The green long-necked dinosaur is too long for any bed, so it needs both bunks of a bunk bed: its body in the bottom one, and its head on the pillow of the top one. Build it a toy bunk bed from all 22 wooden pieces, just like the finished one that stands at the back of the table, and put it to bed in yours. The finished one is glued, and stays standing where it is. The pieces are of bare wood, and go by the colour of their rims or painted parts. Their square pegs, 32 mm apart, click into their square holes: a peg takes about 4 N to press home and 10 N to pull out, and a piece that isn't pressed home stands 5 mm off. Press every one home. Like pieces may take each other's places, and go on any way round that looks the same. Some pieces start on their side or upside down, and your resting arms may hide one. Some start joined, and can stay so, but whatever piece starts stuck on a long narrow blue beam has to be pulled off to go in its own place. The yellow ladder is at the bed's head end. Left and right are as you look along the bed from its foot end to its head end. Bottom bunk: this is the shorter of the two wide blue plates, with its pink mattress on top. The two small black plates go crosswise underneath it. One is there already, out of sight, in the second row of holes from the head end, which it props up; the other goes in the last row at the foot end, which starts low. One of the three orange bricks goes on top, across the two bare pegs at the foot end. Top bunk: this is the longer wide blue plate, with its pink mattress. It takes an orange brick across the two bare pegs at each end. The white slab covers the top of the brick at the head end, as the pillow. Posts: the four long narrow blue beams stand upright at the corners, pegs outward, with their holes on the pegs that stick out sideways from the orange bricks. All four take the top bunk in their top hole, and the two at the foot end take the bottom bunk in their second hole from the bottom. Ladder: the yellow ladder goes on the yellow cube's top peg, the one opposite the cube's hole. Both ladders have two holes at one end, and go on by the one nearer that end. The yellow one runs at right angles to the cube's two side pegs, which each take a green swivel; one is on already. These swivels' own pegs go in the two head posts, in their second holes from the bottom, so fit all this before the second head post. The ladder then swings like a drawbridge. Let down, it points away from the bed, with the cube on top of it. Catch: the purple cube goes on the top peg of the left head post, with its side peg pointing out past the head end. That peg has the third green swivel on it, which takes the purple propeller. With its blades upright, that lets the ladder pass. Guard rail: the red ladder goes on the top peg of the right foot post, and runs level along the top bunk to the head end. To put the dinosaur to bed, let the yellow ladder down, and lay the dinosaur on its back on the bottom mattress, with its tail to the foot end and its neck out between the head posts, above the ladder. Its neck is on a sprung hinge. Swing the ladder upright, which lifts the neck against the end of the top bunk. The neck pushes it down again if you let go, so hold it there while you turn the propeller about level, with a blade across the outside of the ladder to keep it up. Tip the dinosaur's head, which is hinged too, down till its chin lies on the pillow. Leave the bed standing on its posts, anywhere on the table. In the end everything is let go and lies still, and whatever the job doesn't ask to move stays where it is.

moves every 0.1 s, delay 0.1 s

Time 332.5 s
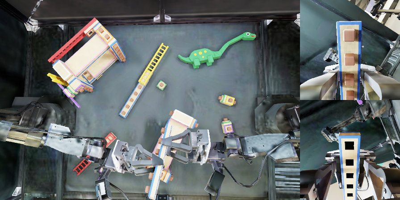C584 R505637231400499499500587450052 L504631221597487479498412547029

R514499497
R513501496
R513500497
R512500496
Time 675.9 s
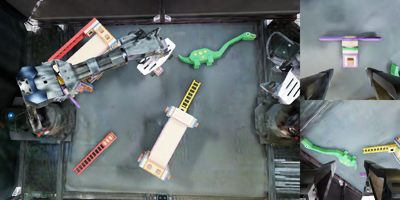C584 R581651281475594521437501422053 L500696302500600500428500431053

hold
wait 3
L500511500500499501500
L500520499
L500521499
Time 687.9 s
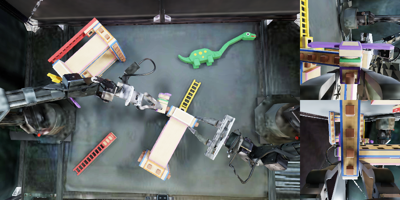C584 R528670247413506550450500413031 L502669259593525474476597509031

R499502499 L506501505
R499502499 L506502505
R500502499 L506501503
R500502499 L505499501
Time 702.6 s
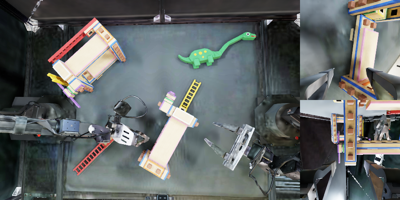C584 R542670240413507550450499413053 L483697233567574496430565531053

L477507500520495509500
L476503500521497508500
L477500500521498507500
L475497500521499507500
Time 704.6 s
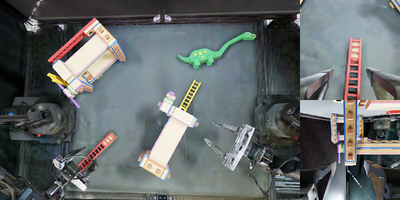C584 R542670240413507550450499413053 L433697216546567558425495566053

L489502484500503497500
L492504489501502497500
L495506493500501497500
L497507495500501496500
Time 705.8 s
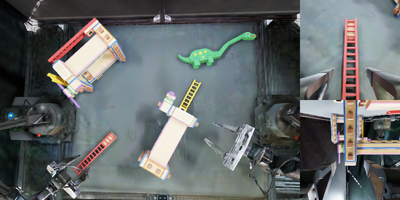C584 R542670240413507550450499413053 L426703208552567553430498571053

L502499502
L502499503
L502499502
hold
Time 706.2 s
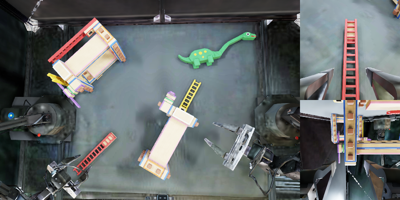C584 R542670240413507550450499413053 L426703208553565554430499571053

hold
hold
hold
L506507506
L511512510
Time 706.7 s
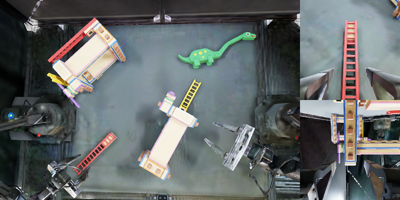C584 R542670240413507550450499413053 L427703208554565554430499572053

L510512509
L511511509
L510510509
L510510509
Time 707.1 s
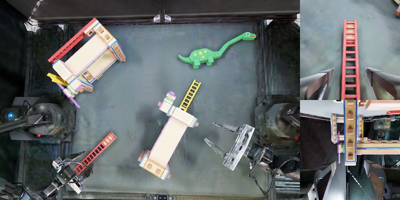C584 R542670240413507550450499413053 L430707211554565553431499572053

L508509508
L506507506
L506506506
L506506506
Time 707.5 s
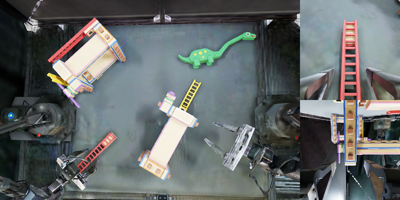C584 R542670240413507550450499413053 L432710213555565553431499572053

L506506506
L506506506
L504504504
L502503504
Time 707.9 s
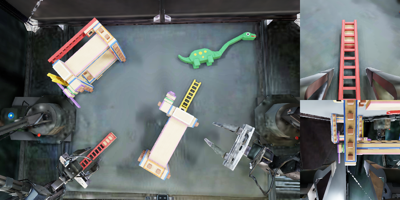C584 R542670240413507550450499413053 L434711214555565553431499572053

L501502502
L501501502
L501501502
L501501502
L501500502
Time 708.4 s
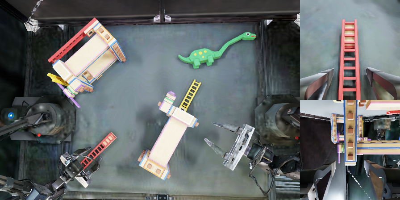C584 R542670240413507550450499413053 L434712215554565553431499572053

L500500501501500500460
L500500500500500500460
L500500501500500500460
L500500500500500500470
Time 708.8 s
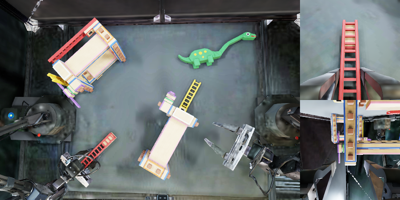C584 R542670240413507550450499413053 L434712215554565554430499572031

L500500500500501500470
L500500500500500500470
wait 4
L500490499
L501480499
L502468498501501500490
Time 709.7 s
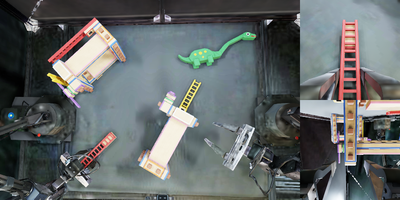C584 R542670240413507550450499413053 L434709216554564554430498572031

L504461498501501500490
L514461498506504503490
L523463498510505505490
L523472498510504504490
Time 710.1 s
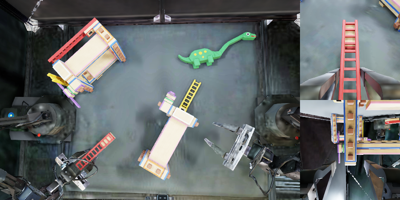C584 R542670240413507550450499413053 L437697216554562557434489574031

L525472499511504505490
L528470500513505506490
L525474501510504505490
R497496503495501503500 L526473503510503505490
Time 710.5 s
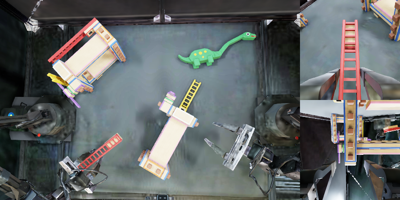C584 R542670240413507550450499413053 L445689218552557564439472574031

R494492506490503506500 L528471504511504506490
R493490507488504506500 L526471504511503505490
R491488508488505507500 L527471506509502504490
R491488507488505508500 L529471507510502505490
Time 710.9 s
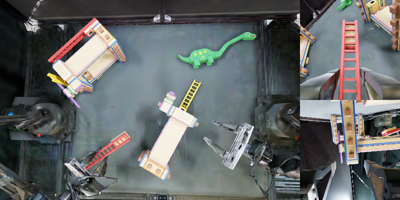C584 R541667241414507551448487415053 L452680221549552570446456572031

R491488508488505508500 L533469509510501505490
R493490505491504506500 L525477506506500503490
R493489505491504506500 L525477508505500502490
R492488506490504507500 L528475509506501502490
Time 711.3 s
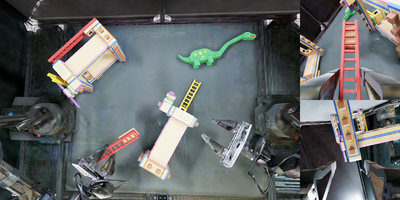C584 R539665243416508554446475420053 L460673225546549574450445567031

R492487508488505508500 L533471513507500503490
R493489507491504507500 L526477510504500501490
R493489507491504507500 L526477511503500500490
R493487508490504508500 L528475512504500500490
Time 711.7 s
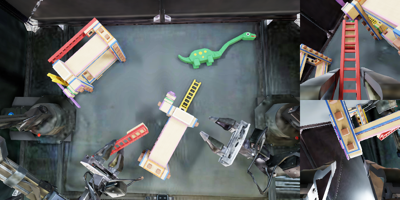C584 R537661246418508557445461426053 L469666230543545578454437562031

R492485509489504509500 L533471516505499500490
R493488507492503507500 L526477513503499499490
R493487507492503507500 L525477515503499499490
R492485508491504508500 L526474517504500499490
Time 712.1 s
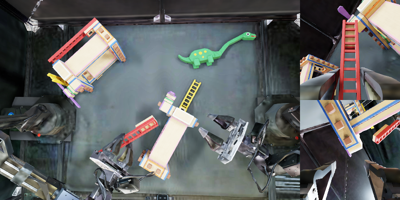C584 R535658248420508559446450432053 L476660236541542581455432558031

R492483510489505510500 L529471521505499499490
R493487507492503507500 L522478515503499498490
R494487508492503507500 L520477516505499500490
R493485509491503509500 L521474519508499502490
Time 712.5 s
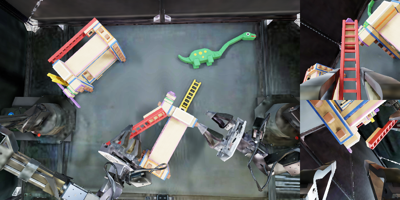C584 R534654251421508561448439441053 L483654243538538584456427553031

R492482511490504511500 L524470526510497503490
R494487508493503507500 L518476520506497501490
R493484510491504509500 L516476521508497503490
R492480512488505512500 L516473524512496507490
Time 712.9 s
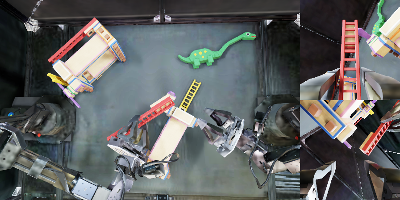C584 R532650254423507563452427450053 L488647251532531589462418543031

R493483512491504510500 L513477520510497505490
R493482513490504511500 L510478521510495505490
R492479515488505513500 L510476521511495508490
R491475518486505516500 L509476523513493511490
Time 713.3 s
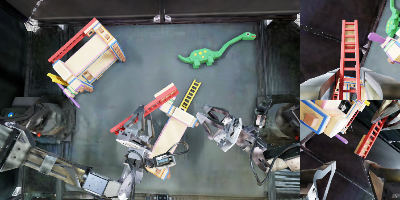C584 R531646258425507566459417462053 L491643258525524594470410531031

R490475519485505516500 L507477523514491512490
R488477518485505517500 L505479520513491512490
R487479518485504517500 L504480517512491512490
R486481518486504517500 L502482515512491512490
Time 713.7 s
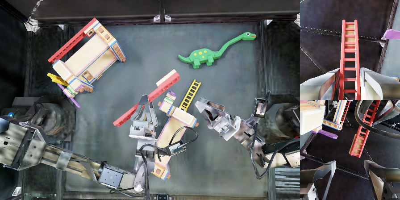C584 R528639264428506569475405482053 L492638265512512599488402513031

R486482518487503516500 L501483512511491512490
R489487512492502510500 L501486508507494507490
R489490511495502506500 L501488504503497501490
R488492510497501505500 L502489501501500497490
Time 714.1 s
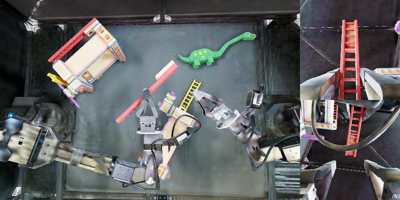C584 R525635269430506571489401497053 L492636269501502600504400502031

R488492512498501505500 L502490500501500496490
R489492511498501504500 L502490500500500496490
R490492509498501503500 L502491500500500496490
R491493508499500503500 L501492500500500497490
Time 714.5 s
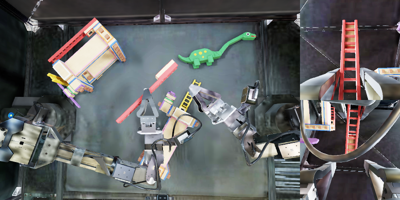C584 R522634272430505571494400502053 L493635269501501600503400501031

R491493509499501503500 L500495501
R491493509499501503500 L500496501
R492494506 L499497500
R495494504 L500499500
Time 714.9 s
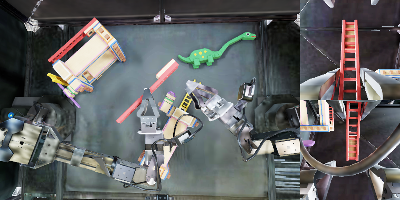C584 R520634274431505572496400504053 L493634269501501600501400501031

R496494503
R496494502
R497494502
R497494502
R498496502
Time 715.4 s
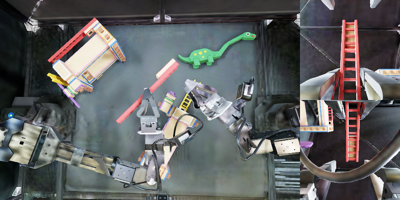C584 R520633275431505572497400504053 L493634269500501600501400501031

R498498501
hold
hold
hold
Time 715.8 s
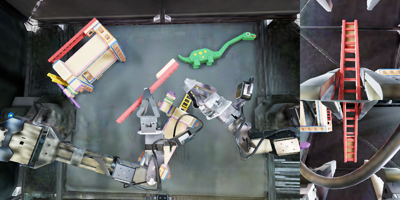C584 R519632275431504572498400504053 L493634269500501600501400501031

hold
R494501508
R489501515501499500500
R490500514
R491499512
R490499509
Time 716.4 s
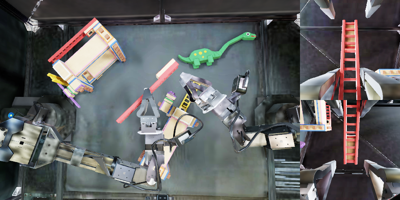C584 R516632280430504572497400502053 L493634269500501600501400501031

R491500509499499502500
R493499509
R495499506
R495499505
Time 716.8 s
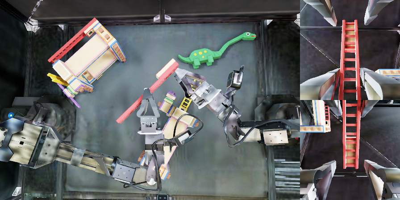C584 R513633282430504571498400503053 L493634269500501600501400501031

R495499505
R494499506
R494499506
R496499503
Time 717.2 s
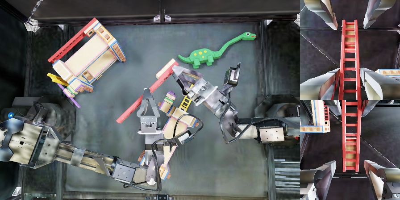C584 R511633284430504571498400503053 L493634269500501600501400501031

R499499502
hold
hold
hold
hold
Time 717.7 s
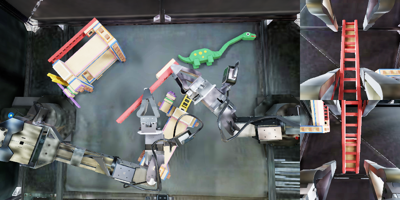C584 R510633285430503571498400503053 L493634269500501600501400501031

R500499499500500501460
R500499499500500500460
R500499500500500500460
R501500500500500500470
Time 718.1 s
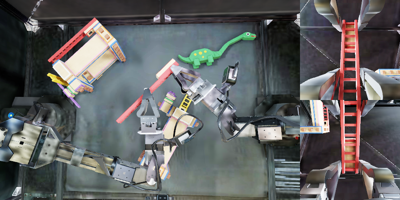C584 R510632285430503571499400503031 L493634269500501600501400501031

R501500500500500500470
R500500499500500500470
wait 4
L499499500500501500524
L499499500500500500524
L499500500500500500520
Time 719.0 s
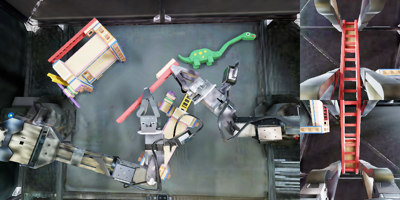C584 R511632285430503571499400503031 L493634269501501600501400501041

hold
hold
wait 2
L500501490
L499501482
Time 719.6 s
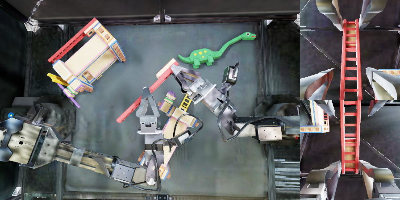C584 R511632285430503571499400503031 L493633269500501600501400501053

L500500477
L502502481
L503503484
L503503486
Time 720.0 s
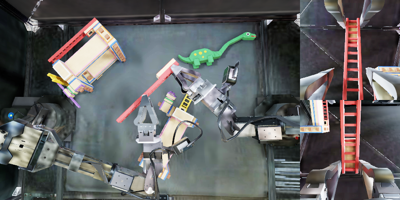C584 R511632285430503571499400503031 L492633264500501600500400501053

L503503487
L503504486
L503504486
L503504487
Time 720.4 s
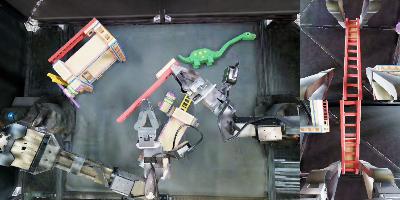C584 R511632285430503571499400503031 L492633261500501600500400501053

L503504487
L503503489
L502503492
L503504494
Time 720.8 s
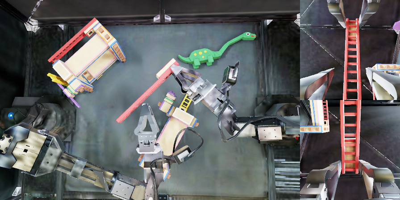C584 R511632285430503571499400503031 L492632258500501600500400501053

L503504496
L503504496
L502503496
L502502496
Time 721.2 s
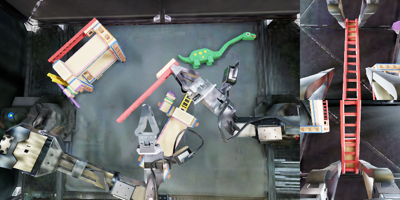C584 R511632285430503571499400503031 L492633258500501600500400501053

L501502497
hold
hold
hold
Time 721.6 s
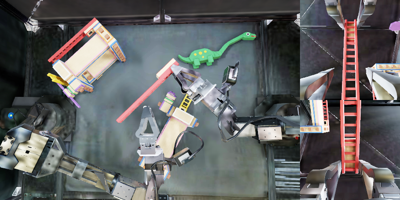C584 R511632285430503571499400503031 L493633257500501600501400501053

L508507503496505504500
L515514505492511508500
L518518506488515511500
L517518505487516511500
L515517504487516509500
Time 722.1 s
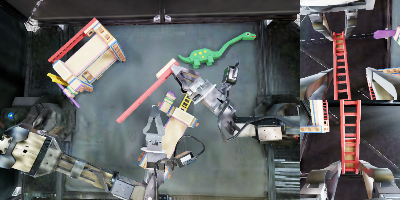C584 R511632285430503571499400503031 L499640257515514598514402512053

L515517503487516509500
L514518501487516508500
L513518499486517508500
L512518496486517507500
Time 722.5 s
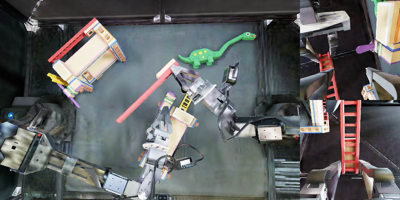C584 R511632285430503571499400503031 L505647256532531589529407522053

L511517493486517506500
L510517490487517505500
L509517488487518504500
L508514484486518503500
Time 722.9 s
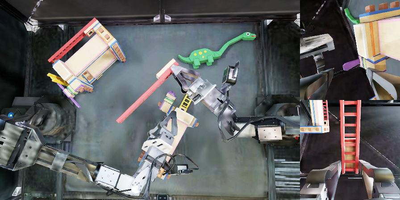C584 R511632285430503571499400503031 L510654252548547574541413528053

L507513481485518502500
L506510476484517499500
L506509472484516497500
L505507470484515496500
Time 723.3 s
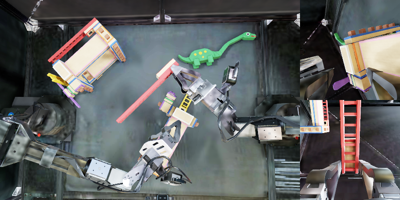C584 R511632285430503571499400503031 L513658243561558553548419534053

L503505469484515496500
R494487497506501497490 L501502471486513496500
R488474492511501493490 L500500472487512496500
R488475491510501493490 L499499479490509497500
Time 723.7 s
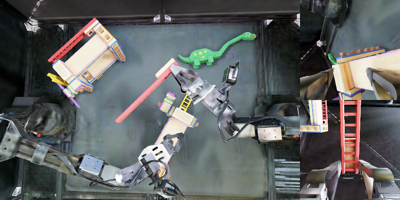C584 R509630284430502572496400498031 L515660235570562535549422538053

R488473489511502493490 L498499479490509497500
R487470488512503491490 L498497477489509496500
R488473488511502492490 L498496479490508496500
R488472486510502492490 L497495477490508496500
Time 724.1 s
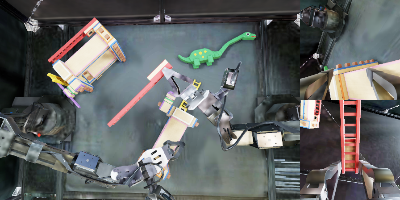C584 R504618280432497573484403481031 L515660227576562519550424542053

R488469485512503490490 L496494475488509496500
R490474487509502492490 L496494479490508496500
R491473485509502491490 L495493479490508496500
R491470484511503488490 L495492477489508495500
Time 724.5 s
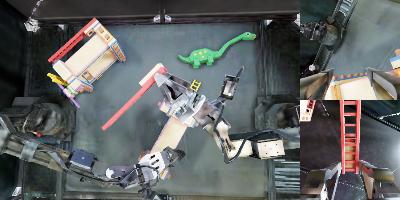C584 R501610275433494574473409469031 L515658221580560507551427545053

R493476487509502491490 L495493481491507496500
R494475484508502490490 L494491479490507496500
R494472483510502487490 L493489478488508495500
R496478485507501490490 L495491482490506496500
